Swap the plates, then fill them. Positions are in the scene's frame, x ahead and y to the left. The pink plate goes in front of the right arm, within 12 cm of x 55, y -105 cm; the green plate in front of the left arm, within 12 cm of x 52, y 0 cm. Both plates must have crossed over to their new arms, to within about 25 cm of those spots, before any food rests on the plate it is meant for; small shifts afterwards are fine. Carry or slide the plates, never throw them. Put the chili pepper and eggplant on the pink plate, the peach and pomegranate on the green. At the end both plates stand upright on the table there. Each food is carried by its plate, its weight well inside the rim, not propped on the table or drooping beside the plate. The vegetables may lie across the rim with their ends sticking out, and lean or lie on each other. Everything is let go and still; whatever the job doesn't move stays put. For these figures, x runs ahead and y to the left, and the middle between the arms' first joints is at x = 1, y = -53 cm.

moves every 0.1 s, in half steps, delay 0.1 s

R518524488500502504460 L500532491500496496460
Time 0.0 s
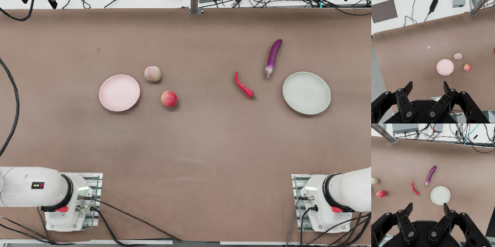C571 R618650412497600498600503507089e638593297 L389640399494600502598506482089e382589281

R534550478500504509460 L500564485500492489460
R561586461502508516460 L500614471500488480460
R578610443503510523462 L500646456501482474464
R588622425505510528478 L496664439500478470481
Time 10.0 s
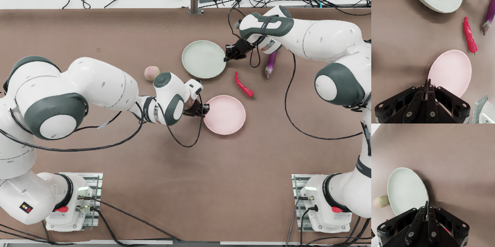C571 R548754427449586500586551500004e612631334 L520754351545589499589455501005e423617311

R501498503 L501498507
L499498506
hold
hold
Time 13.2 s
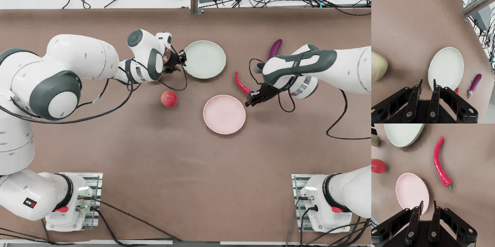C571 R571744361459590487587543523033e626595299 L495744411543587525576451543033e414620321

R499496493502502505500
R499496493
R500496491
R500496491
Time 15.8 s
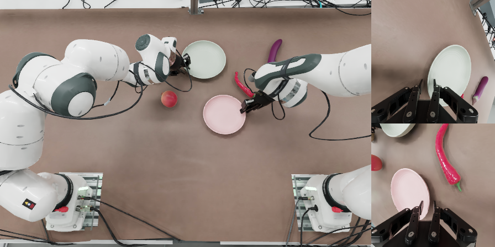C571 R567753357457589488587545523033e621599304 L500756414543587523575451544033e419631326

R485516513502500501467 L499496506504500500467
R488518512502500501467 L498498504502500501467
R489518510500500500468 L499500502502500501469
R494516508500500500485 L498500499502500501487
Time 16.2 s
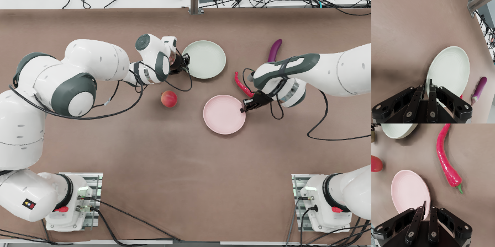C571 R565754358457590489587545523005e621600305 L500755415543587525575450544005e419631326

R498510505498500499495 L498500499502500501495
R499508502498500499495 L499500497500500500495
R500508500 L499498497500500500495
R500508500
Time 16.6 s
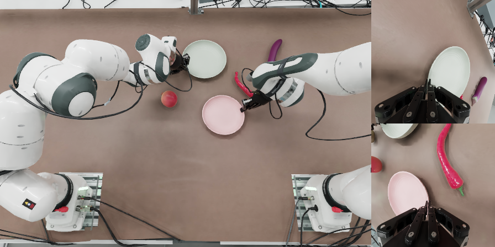C571 R565754358457589489586545523005e620600306 L500755415543587525575450543005e419631326

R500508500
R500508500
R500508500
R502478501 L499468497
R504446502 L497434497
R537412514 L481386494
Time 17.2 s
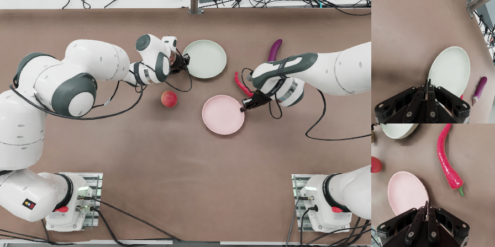C571 R565754359457590489586545523005e621599305 L500754416543587526575450542005e418629325

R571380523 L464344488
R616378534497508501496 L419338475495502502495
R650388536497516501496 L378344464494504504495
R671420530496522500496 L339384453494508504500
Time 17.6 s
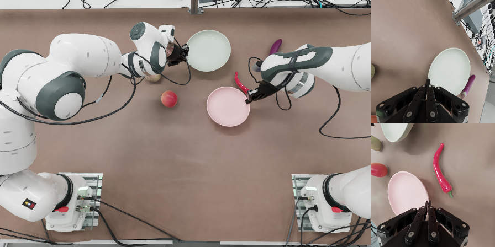C571 R575742368456590492587544522005e627596301 L496733417545585527574448542000e412618319

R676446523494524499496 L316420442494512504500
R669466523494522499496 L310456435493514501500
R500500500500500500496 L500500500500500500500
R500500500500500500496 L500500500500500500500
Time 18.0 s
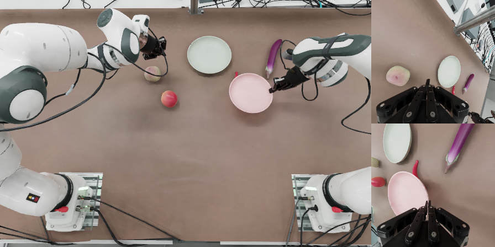C571 R599738377456590498589544511005e634593298 L470724415543587525577451540000e402607313

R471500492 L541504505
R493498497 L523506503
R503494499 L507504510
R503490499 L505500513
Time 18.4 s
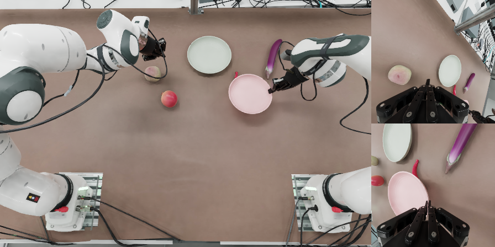C571 R595740375456590496589544514005e633594299 L474725414543587525578451538000e401606312

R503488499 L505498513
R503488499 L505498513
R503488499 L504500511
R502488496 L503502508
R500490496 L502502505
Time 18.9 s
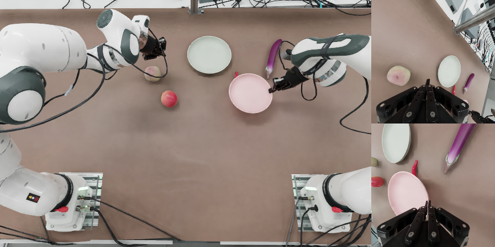C571 R595740376456590497589544512005e633594299 L475725415543587526578450539000e401606313

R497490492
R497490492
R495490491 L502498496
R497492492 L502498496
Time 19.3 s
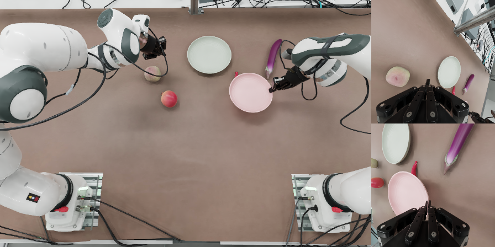C571 R595739376456590497589544511005e634594299 L475725416543587525577450539000e402607313

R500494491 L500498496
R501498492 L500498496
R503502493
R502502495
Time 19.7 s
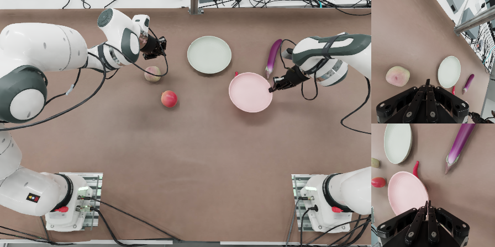C571 R595738376456590497589544511005e634593298 L475725415543587525577450540000e402607313

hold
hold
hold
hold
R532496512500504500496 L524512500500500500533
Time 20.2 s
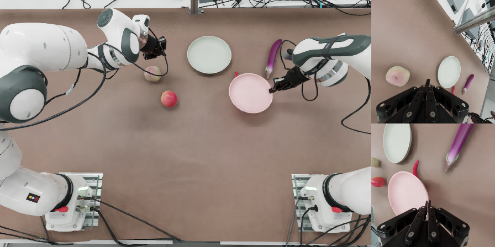C571 R595738375456590496589544511005e634593298 L475725415543587525577450540000e402607313

R564492524500508500496 L549526504498498499533
R612488539500516500496 L587550512496494498531
R646486550497518501496 L617574523497490497517
R670488556497520501496 L629592535499492497500
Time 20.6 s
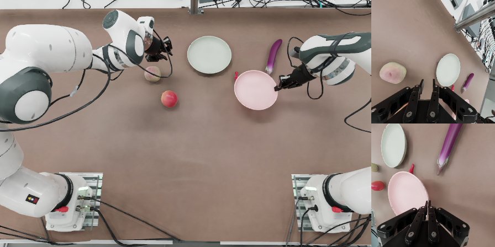C571 R604737378456590499589544505005e636593298 L482727414544587523576450542031e405610314

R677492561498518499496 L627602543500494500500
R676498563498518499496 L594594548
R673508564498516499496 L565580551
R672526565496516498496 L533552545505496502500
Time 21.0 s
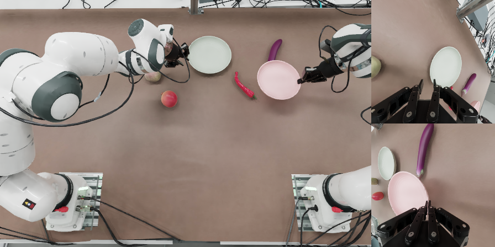C571 R632733387454588507588547490005e643594299 L501741415545587522574450545033e416622321

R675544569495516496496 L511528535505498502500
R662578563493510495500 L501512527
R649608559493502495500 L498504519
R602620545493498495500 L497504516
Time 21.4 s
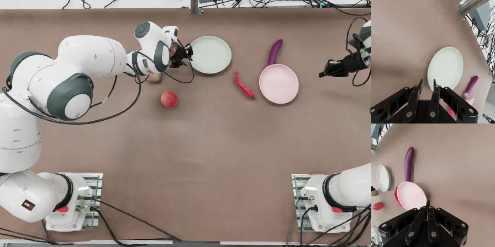C571 R656735394455589511587546481000e647597306 L503743418545586523574450545033e418627323

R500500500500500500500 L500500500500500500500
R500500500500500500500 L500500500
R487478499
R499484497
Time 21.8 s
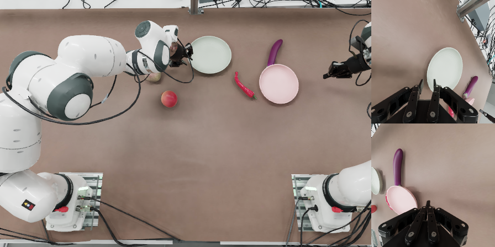C571 R659739396456589511587545481000e648600312 L502743419544587523574450544033e418627323

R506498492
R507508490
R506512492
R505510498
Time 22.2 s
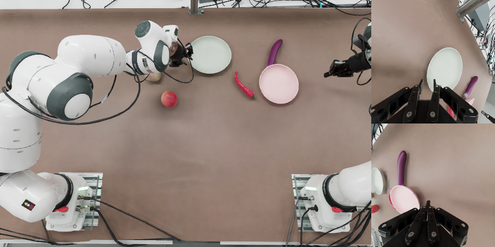C571 R659738395455589511587546481000e648599310 L503743419544587523574450544033e418627323

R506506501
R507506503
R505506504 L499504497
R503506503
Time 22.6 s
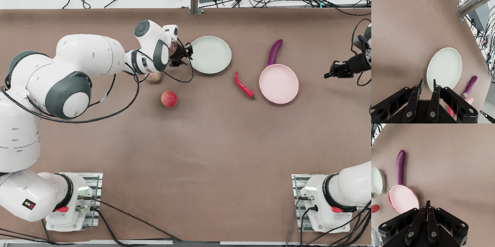C571 R660738395455589511587546480000e648599310 L503743419545586523574450545033e417627324

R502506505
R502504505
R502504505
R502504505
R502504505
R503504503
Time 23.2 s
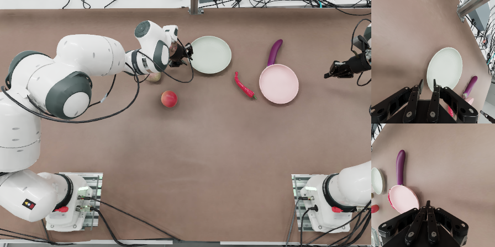C571 R660739395455589511587546480000e649599310 L503743419545586523574450545033e417627324

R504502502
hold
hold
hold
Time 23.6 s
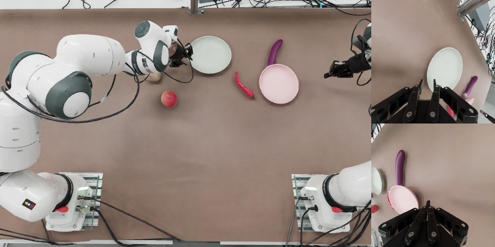C571 R660739395456589511587546481000e649599311 L503744419545586523574450545033e417627324

hold
hold
R481498498507484503533 L506520507503500503500
R463496499515466505533 L510542511505502504500
R448494499521452507532 L519558517
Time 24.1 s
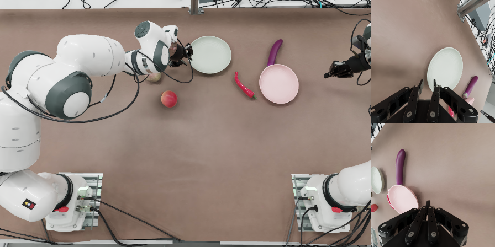C571 R659739395455589510588546485008e649599311 L502744418544587523574450544033e418628324

R438492497522446510518 L528564521
R436492496523444512505 L532556527
R435492498525444513500 L533546530
R430498500519458511500 L526528529
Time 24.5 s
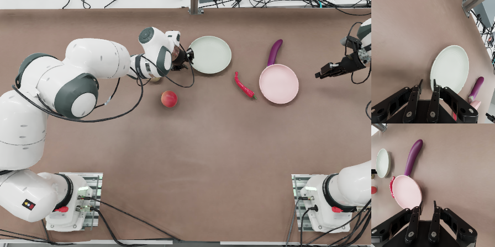C571 R650739395450587506586548518033e648600311 L504753419544587523576451543033e420633326

R425504502513472510500 L520516524
R431516502508486508500 L513506521
R442528503506494507500 L510502517
R462526503506500507500 L509502515
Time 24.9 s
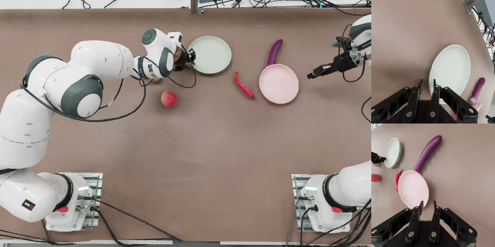C571 R641740394448585503581549531033e647600312 L506755420544587524575450543033e421636327

R479520504505502504500 L509502515
R488512503505502502500 L508504512502498501467
R490504507505504502500 L506506507500498500467
R490500509505504502500 L503506503500500500469
